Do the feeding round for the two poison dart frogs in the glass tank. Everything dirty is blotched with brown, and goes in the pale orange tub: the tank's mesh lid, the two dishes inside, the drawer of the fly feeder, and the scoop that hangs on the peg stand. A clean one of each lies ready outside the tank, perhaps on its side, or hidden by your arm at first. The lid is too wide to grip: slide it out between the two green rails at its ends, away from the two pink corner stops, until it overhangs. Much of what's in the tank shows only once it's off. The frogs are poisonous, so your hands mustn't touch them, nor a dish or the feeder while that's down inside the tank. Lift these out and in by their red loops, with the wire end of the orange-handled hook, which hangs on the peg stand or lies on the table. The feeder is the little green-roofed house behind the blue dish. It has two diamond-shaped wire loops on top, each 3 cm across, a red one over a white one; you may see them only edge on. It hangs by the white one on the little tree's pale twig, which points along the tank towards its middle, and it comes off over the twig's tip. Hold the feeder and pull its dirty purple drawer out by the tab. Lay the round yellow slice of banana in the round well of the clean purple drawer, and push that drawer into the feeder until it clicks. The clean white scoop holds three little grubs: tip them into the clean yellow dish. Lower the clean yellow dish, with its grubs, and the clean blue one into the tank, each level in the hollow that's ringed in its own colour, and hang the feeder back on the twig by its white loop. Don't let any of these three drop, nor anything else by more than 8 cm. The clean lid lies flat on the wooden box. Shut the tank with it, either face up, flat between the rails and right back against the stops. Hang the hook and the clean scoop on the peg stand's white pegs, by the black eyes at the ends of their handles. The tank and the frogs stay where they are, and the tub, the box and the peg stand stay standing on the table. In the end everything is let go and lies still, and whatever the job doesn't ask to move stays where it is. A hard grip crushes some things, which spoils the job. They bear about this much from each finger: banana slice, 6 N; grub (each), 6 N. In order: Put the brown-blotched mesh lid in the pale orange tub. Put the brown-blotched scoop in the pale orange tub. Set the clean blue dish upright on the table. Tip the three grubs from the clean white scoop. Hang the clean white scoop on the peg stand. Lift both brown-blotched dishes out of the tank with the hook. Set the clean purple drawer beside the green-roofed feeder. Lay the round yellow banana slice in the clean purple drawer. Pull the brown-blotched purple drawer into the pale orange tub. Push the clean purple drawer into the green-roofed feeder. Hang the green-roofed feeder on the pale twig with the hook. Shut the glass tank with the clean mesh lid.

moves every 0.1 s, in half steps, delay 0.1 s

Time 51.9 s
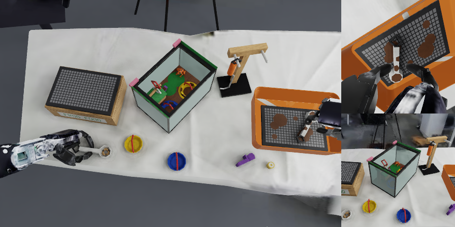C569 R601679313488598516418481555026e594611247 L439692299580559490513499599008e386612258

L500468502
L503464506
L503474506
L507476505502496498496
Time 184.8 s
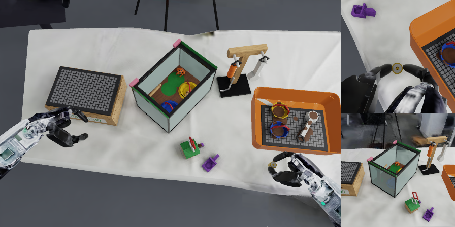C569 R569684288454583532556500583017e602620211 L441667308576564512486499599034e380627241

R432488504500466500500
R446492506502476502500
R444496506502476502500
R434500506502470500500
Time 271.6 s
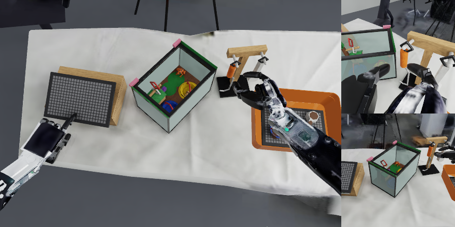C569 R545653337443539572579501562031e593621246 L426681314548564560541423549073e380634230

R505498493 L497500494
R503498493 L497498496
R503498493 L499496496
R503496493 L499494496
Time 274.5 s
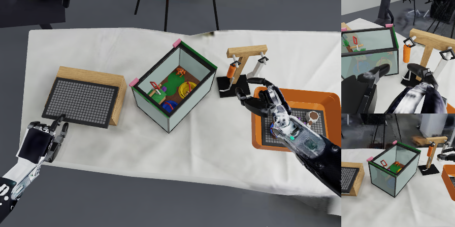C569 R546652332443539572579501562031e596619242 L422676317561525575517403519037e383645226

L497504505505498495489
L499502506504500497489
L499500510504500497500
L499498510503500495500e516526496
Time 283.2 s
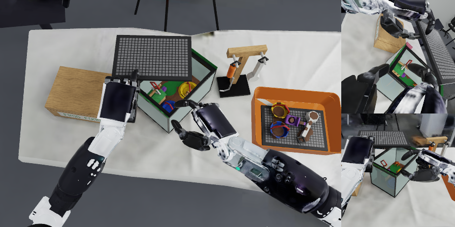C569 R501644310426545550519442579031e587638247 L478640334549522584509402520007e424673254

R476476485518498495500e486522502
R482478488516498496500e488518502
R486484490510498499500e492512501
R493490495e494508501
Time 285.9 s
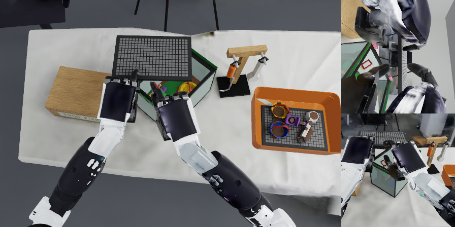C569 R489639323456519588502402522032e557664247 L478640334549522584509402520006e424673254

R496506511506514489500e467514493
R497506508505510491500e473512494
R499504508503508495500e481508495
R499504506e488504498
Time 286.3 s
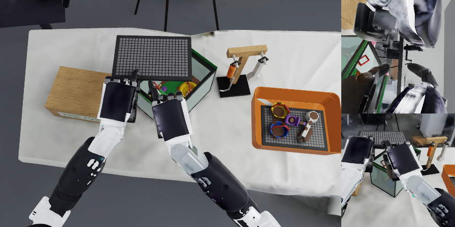C569 R488640325465517592497401517032e551667246 L478640334549522584509402520006e424673254

Re496502499
hold
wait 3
R500500512
R501500524
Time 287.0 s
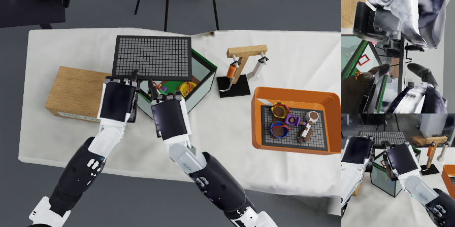C569 R488641326467517593497402517032e550667246 L478640334549522584509402520006e424673254

R499496518
R498496516500500500496
R499496518
R499496518498498500500
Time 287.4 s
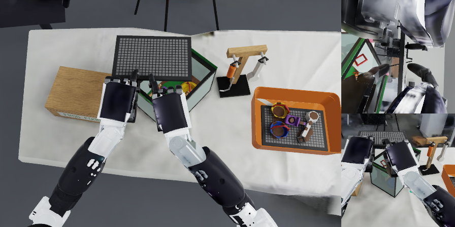C569 R488641330467518593497402517032e549667248 L478640334549522584509402520006e424673254

R498496514
R497496508
R497496507500500500494
R497496508500500500494
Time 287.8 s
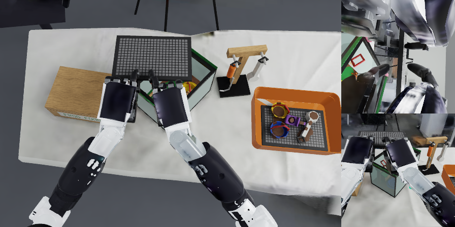C569 R488641332467519592497402519031e548666249 L478640334549522584509402520006e424673254

R500498512
R500498512
R499496506
R496496503502500500476
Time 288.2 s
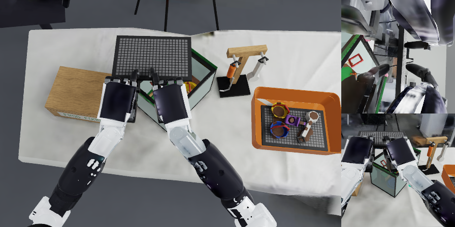C569 R488641335467519592497402519027e547665250 L478640334549522584509402520006e424673254

R498496500502500500476
hold
hold
hold
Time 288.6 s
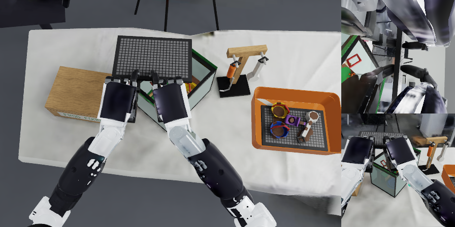C569 R488641335467518593497402518006e547665251 L478640334549522584509403520006e424673254

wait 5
L500500500500500500528
L500500500500500500528
L500500500500500500517
L502500498500502500506
hold
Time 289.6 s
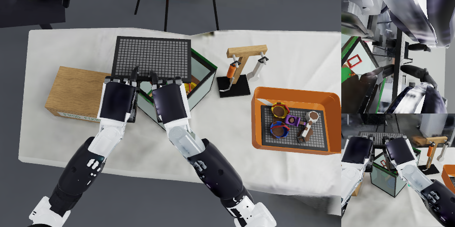C569 R488641335467518592496402518006e547665251 L478640334549522584509402520022e424673254

hold
hold
L500502488
L501502476
L498502472
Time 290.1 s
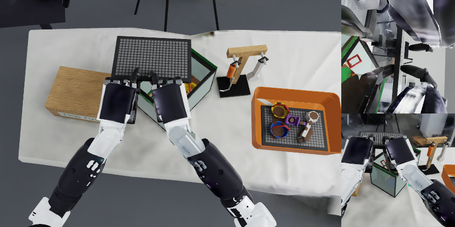C569 R488641335467518593496402518006e547665251 L479639333550521584509402520023e424673254

L492500475500500500507
L488498475500498500507
L486500474498498500506
L486500474
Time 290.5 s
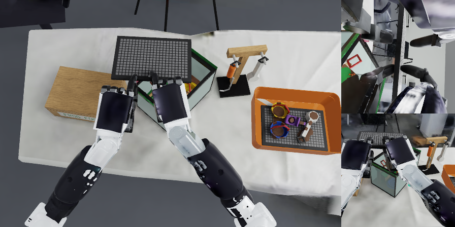C569 R488641335467518593496402518006e547665251 L477639327550521584508402520026e422674250

L484498476
L489500483e499508480
L488500486500500500509e499508480
L488500486500500500509
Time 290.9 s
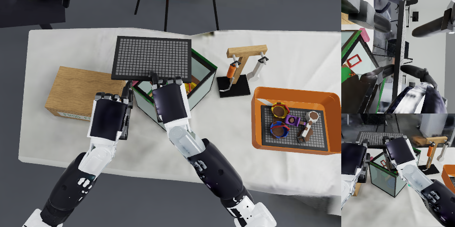C569 R488641335467518593496402518006e547665251 L475638323549521584509402520026e420675247

L486498486500500500507
L488498488
L488500490
L490500489
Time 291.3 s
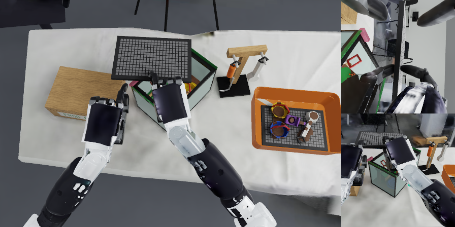C569 R488641335467518593496402518006e547665251 L472638320550521584508402519032e418675244

L490500489
L491500491
L491500493
L493500493
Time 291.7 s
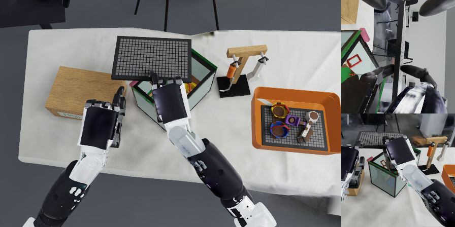C569 R488641335467518593496402518006e547665251 L470637318550521584508402519032e417675242

L495500495
L495500495
L493500495
L493502495
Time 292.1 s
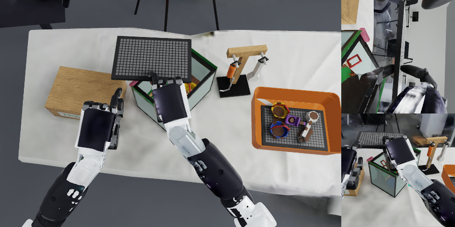C569 R488641335467518593496402518006e547665251 L469637317550521584508402519032e416675241

L493500493
L495500493
L495500495
L493500495
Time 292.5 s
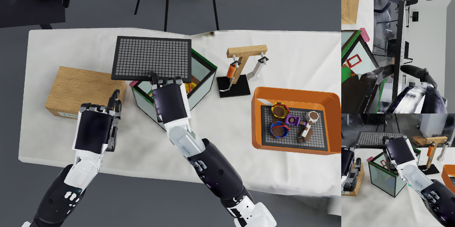C569 R488641335467518593496402518006e547665251 L468637316549521584508402519032e415675240

L493500493
L495500495
L498502498
hold
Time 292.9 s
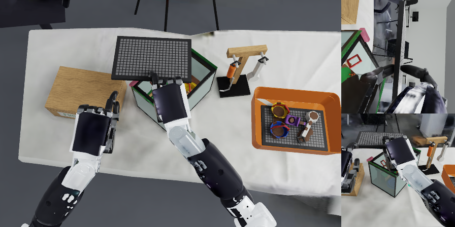C569 R488641335467518593496402518006e547665251 L467637315549521584508402519032e414675239

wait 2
R516508498500486500500
R530514496502472500500
R546522497502470500500
R548524497502468500500
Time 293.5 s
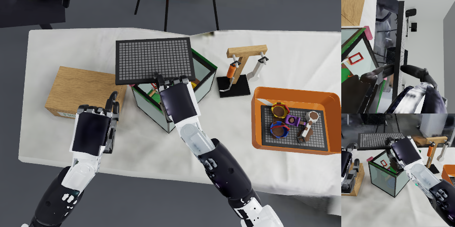C569 R491642334454517587494401516006e552665249 L467637315550521584508402520032e414675239

R548524497502468500500
R548524497502470498500
R546524497502468498500
R548524497502468500500
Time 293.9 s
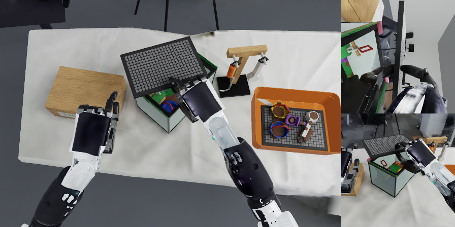C569 R500646333433515573491401512006e561663247 L467637315550521584508402520032e414675239

R546522497502468500500
R544518498502470500500
R528510500502482498500
R522508501502486498500
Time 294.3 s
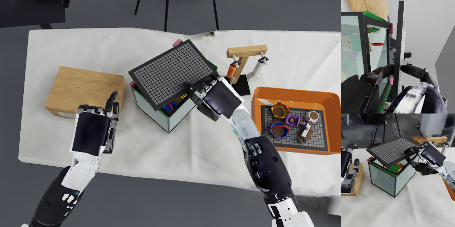C569 R508650332419514557488401508006e567659247 L467637315550521584508402520032e414675239

R522510499502480500500
R524512501500482500500
R516506502500488500500
R514504500502490500500
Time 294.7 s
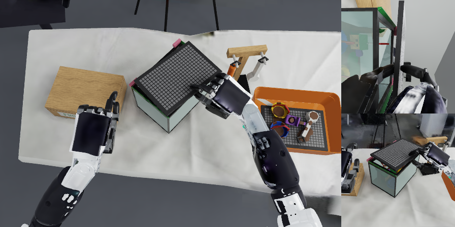C569 R512652331412514546487401505006e569656249 L467637315550521584508402520033e414675239

R512504500502490500500
R512506500500492500500
R510504501500492500500
R510506499500492500500
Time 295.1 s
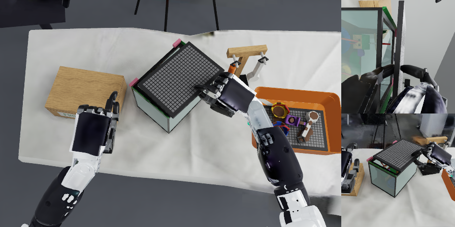C569 R515653331409513540487401504006e570655251 L467637315550521584508402520033e414675239

R508506499502492500500
R506506499502494498500
hold
hold
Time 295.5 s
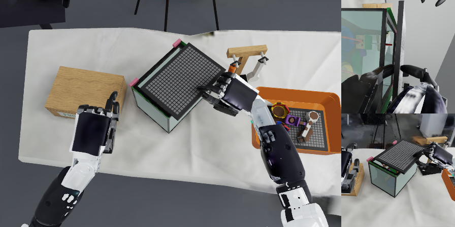C569 R517654331408513536487401502006e570653252 L467637315550521584508402520033e414675239

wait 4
R500510500498500502500
R500518500
R496518501
R496516499
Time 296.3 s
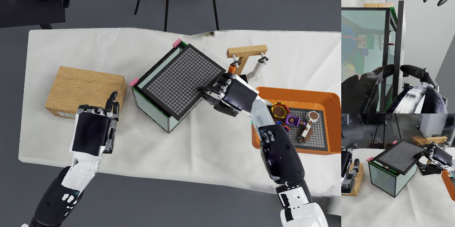C569 R517655331408513536487401502006e570654252 L467637315550521584508402520033e414675239

R498514498
R498514498
R498514500
R498514500
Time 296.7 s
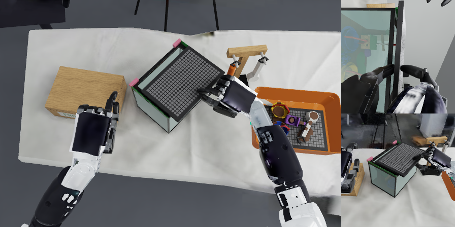C569 R517658331408513536487401502006e569654252 L467637315550521584508402520033e414675239

R498512498
R498508498498500502529
R498504498498500502529
R498504498500500500518
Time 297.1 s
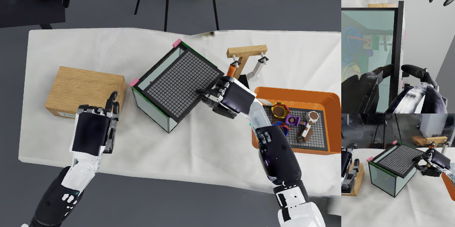C569 R517659331408513536487401503015e569654252 L467637315550521584508402520033e414675239

R498502498500500500505
hold
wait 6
R516500488
R530500473
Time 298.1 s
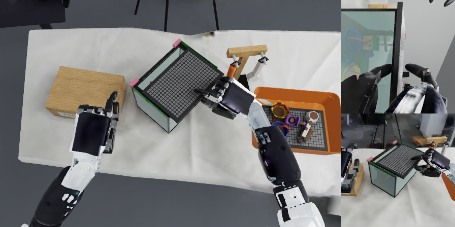C569 R517659330407512536488401503023e570654251 L467637315550521584508402520033e414675239

R535508475492502485500
R528510482488502471500
R520508487487502468500
R517510489487502468500
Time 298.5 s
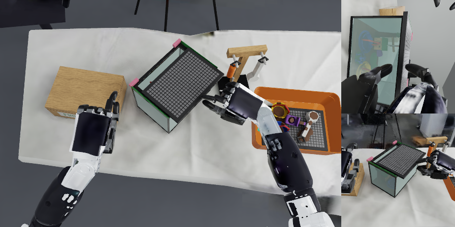C569 R521661326410526535475403509023e575653247 L467637315550521584508402520033e414675239

R509510493488502471500e529468502
R504508499490500473500e524466511
R496500511495500482500
R483494519
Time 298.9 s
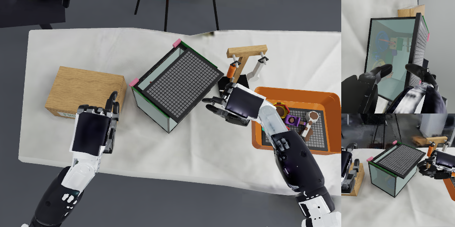C569 R523663325418546533458411518023e579649247 L467637315550521584508402520033e414675239

R477498522
R475498522
R481496519
R482496515e493486519
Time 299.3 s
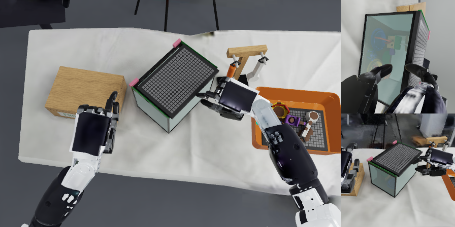C569 R519663329418547533457412518023e576649251 L467637315550521584508402520033e414675239

R486498514e494486517
R490496514
R504496499
R516498484
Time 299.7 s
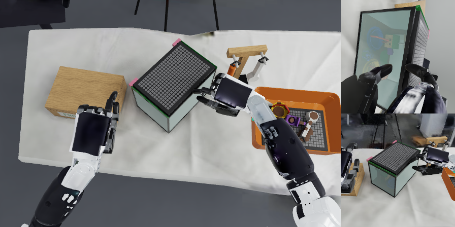C569 R516663331418547533457412518023e575647254 L467637315550521584508402520033e414675239

R529490476
R535482475
R529474480
R524472484
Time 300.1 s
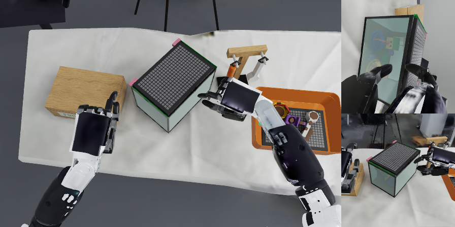C569 R520660326418547533457411518023e579646250 L467637315550521584508402520033e414675239

R515482492e519482493
R508494499e512486498
R504498501
R502496502
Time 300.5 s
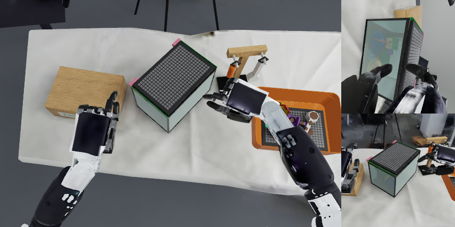C569 R523658325418547533457412518024e582644248 L467637315550521584508402520033e414675239

R502498502
hold
hold
hold
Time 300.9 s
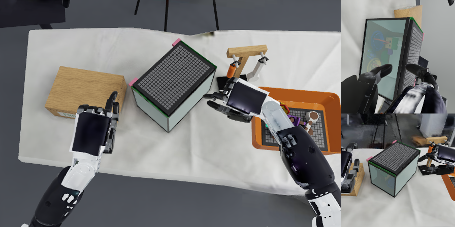C569 R523658325418547533457412518024e582644248 L467637315550521584508402520033e414675239

hold
hold
hold
hold
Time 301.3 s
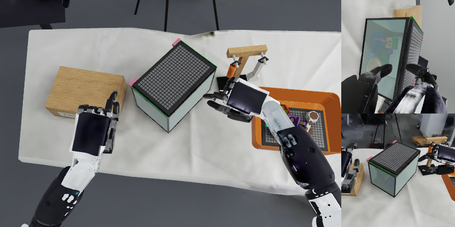C569 R523657325418547533457412518024e582644248 L467637315550521584508402520033e414675239

hold
hold
hold
hold
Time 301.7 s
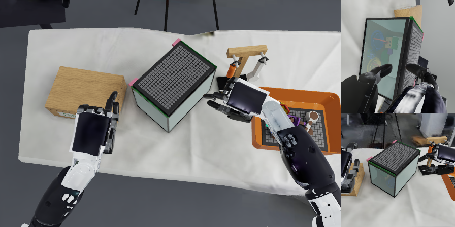C569 R523657325418547533457412518024e582644248 L467637315550521584508402520033e414675239

done
